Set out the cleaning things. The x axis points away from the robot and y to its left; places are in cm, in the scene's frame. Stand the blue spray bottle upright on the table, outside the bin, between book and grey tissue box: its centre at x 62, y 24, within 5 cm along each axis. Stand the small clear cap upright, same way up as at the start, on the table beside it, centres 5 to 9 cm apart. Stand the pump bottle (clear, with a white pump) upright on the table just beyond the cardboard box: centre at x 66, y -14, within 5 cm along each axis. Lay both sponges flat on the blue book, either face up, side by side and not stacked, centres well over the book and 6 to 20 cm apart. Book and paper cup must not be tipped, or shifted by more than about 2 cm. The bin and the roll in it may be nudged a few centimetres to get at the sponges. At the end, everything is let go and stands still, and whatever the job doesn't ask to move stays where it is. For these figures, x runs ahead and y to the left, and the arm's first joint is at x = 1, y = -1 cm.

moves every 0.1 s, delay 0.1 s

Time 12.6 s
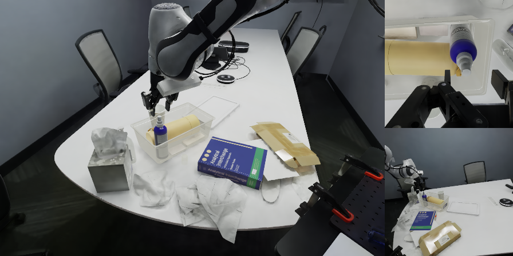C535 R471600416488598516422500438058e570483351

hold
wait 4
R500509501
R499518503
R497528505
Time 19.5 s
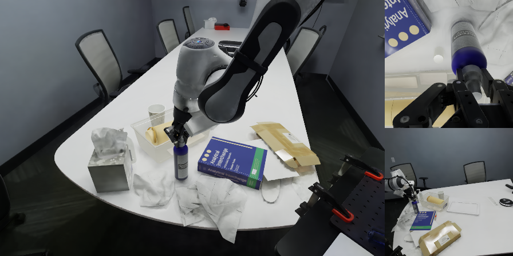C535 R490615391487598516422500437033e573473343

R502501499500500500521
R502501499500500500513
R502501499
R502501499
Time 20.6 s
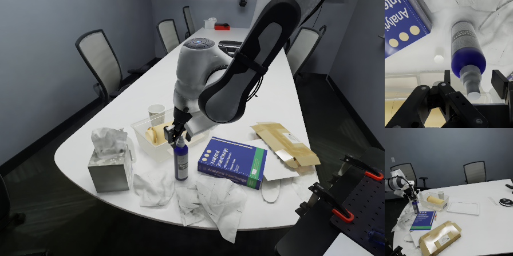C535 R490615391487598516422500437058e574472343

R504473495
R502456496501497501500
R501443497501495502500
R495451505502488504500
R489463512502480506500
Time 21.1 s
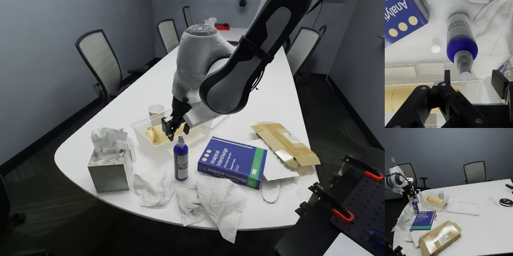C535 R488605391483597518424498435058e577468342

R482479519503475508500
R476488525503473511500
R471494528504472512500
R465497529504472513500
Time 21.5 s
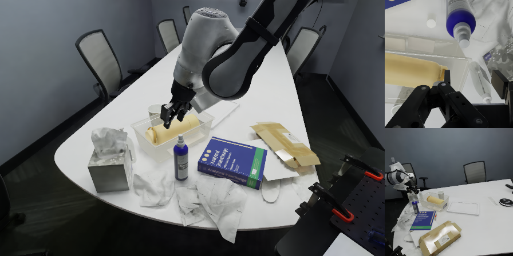C535 R483597396471594516440495420058e582466348

R459500528504472513500
R454502528504472514500
R449505527504472515500
R445508526504472515500
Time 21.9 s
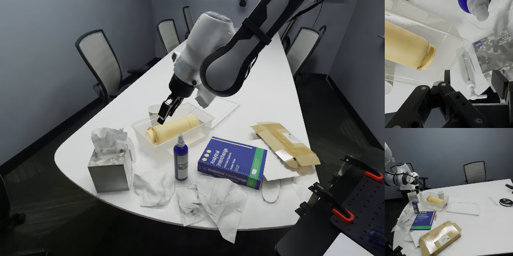C535 R475597402457590510465494406058e586473361

R440513524504472516493
R437517522504473517493
R437522520504474516491
R439524519503476515500
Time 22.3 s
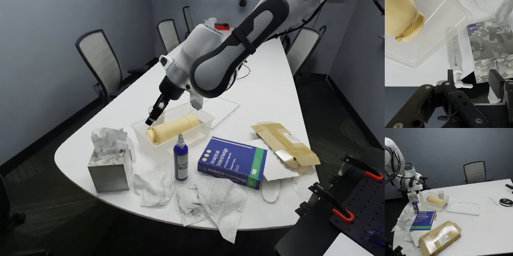C535 R461601404445583499495496400051e588489375

R448520520502480513500
R456516521502484512500
R470508521501490509500
R481502521501495506500
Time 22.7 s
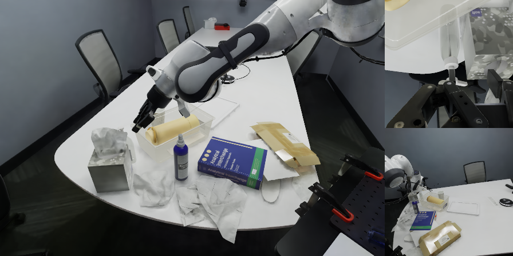C535 R448608404438577489516498401047e587509382

R489497519500498504500
R493493517
R496492515
R497492513
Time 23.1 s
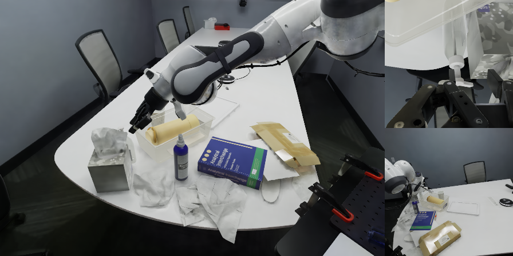C535 R445610406435575487518499402047e586516382

R499494511
R500497507
R500500503
hold
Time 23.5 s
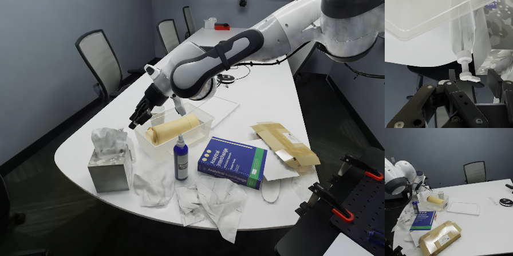C535 R445608409435575487519500402047e587516383

R499501498
R499500498
hold
hold
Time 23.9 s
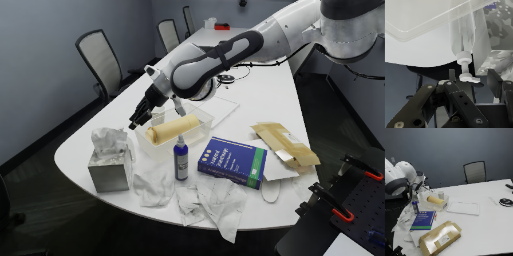C535 R444608409434574487519499402047e587518383

hold
R494507499
R487514498
R480522497
R476527497
R475530499
R475529501
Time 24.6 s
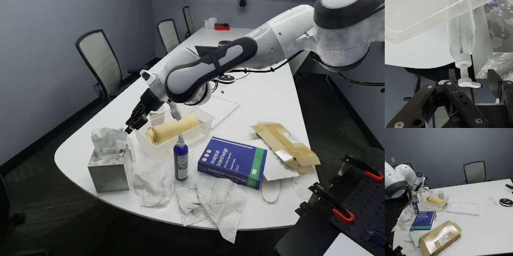C535 R440613407435574486520499402047e583523380

R482521503
R488513505
R493506506
R496501506
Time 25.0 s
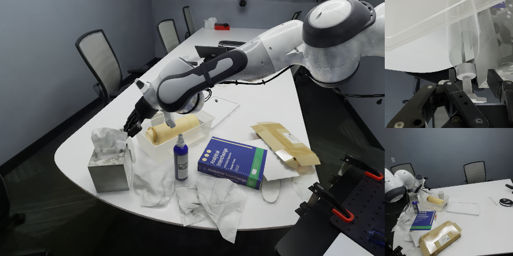C535 R435619406435574486520499402047e578530376

R498500504
R498500502
R498500500500500499460
R499501499501500499460
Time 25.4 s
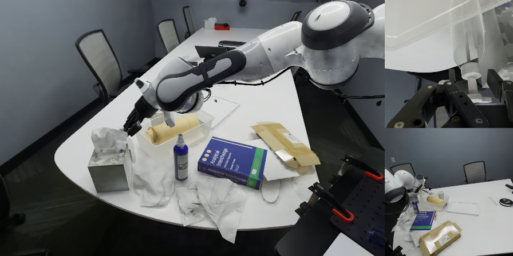C535 R435619407434574487519499402046e577531375

R500501500501500499460
R501502501501500500466
R502501501500500500474
R502501501500500500475
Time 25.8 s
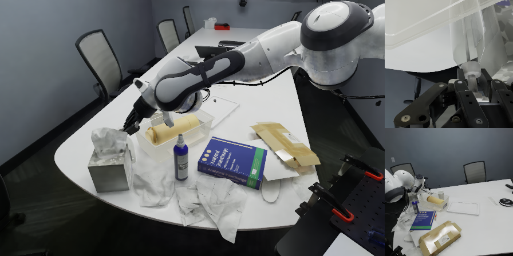C535 R434619407435574487519499402025e577531374

R502501501501500500475
R502501501
R502501501
R502501501
R502501501
R502486502
R503472502
R503448502
R503426499
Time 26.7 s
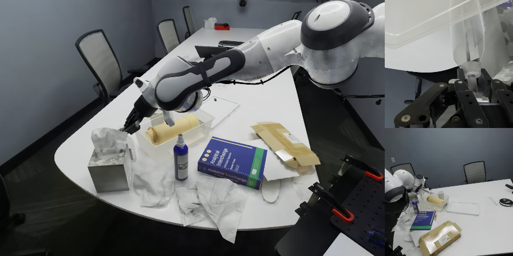C535 R435617408435575488519501402025e577529375

R503407497
R506398493
R529414500496504498490
R551433506496508497490
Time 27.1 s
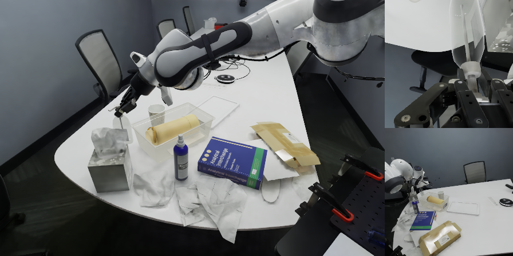C535 R433595412433573491518504402025e581515378

R574461515496512497490
R587481521496515498490
R594492523497516498490
R594495521497516499490
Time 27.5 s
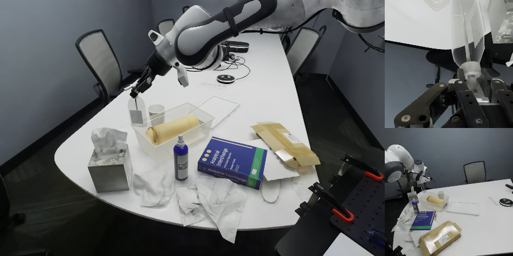C535 R451584422433574497506502400025e594499383

R591492519497516499490
R587488517498516499490
R584486517498517499490
R582485518499517500490
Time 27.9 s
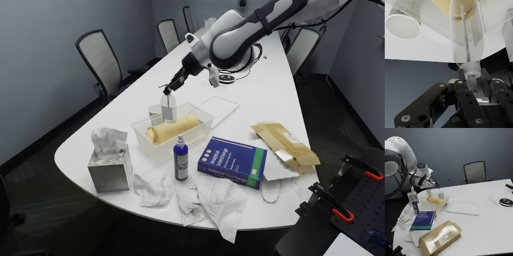C535 R478586435434574508490501401025e610489386

R581485518499517500490
R580486519499516500490
R579486520499516500490
R577486520499516501490
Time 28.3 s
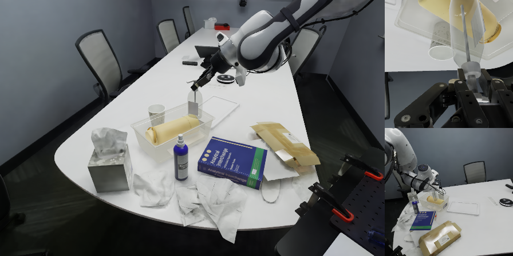C535 R504587447437575519472501404025e623481385

R575487521499517501490
R573488521499517501490
R567496519499517501490
R562503517499516502490
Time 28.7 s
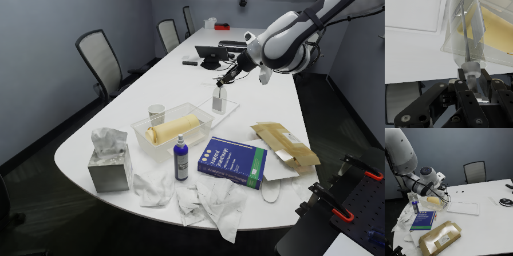C535 R530588458441575530456501410025e634477383

R547517510499511502490
R534528504499506502490
R517539498500502503490
R504547496501499504490
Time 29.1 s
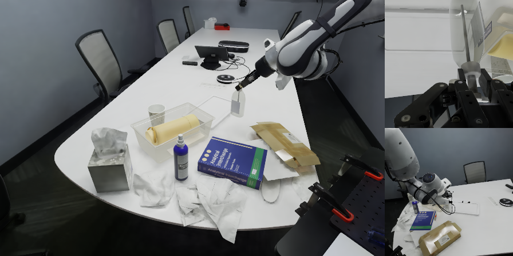C535 R551596464448577536444501417025e640478383

R495547495501498505490
R490543498502498505490
R485530501502498505490
R482519503503498504490
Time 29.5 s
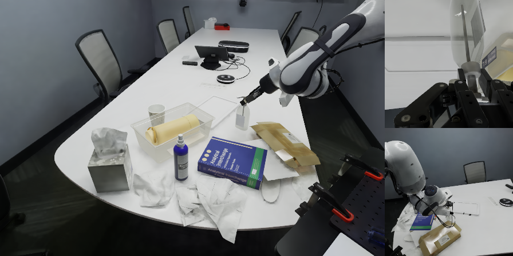C535 R557613462448578535444499417025e642488388

R480511503503498504490
R480507503503498504490
R480502502503497504490
R482502500502497503490
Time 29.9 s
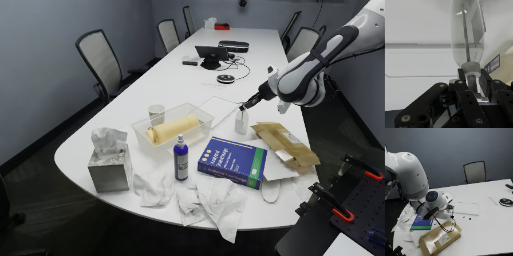C535 R557618463447577536443500418025e642494391

R483502498501497503490
R484502498501498502490
R484501497501498502490
R484501497501498502490
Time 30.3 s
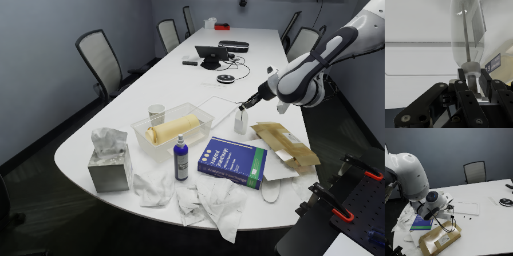C535 R556618463446576537444501417025e642494391

R485502497500498502490
R487502497
R488502497
R489501497
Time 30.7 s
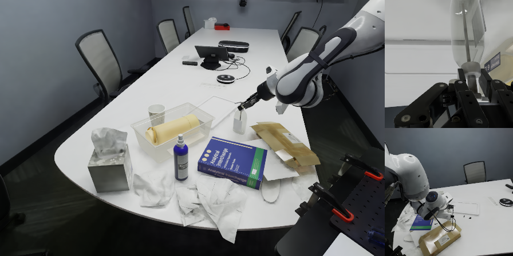C535 R555618463446575537445501417025e641495391

R491501496
R493502496
R496502496
R498502496
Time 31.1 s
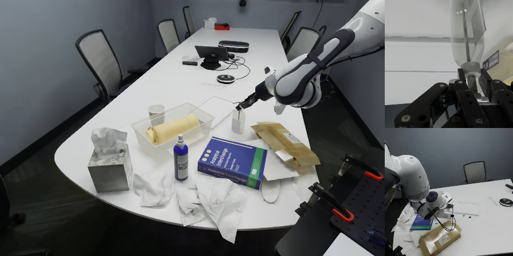C535 R553618464445575537445501416025e641496392

R498502496
R498501496
R498501496
R498501496
R498501496
R499502496
R500502497
R501502497
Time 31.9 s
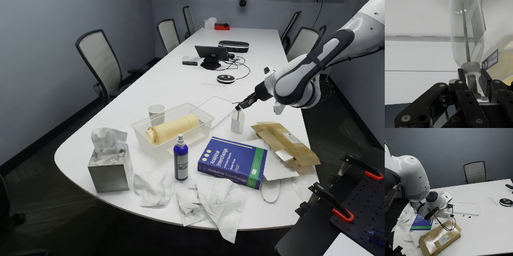C535 R552618463444574537446501416025e641496392

R501501497
R501501497
R501501497
R501501497498500501527
R501501497499500500527
R501502497499500500527
R502497501500500500518
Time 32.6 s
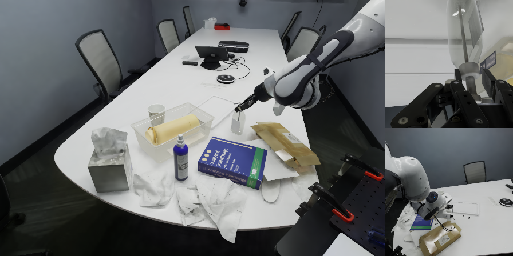C535 R551620462444575536446499416038e641497392

R504496503501500500510
R505495504
R504495504
R502495503
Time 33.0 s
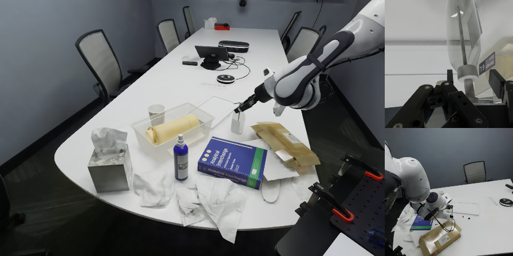C535 R552620462444575535445499416052e641497392

R500495501
R498495501
R498496500
R500497500
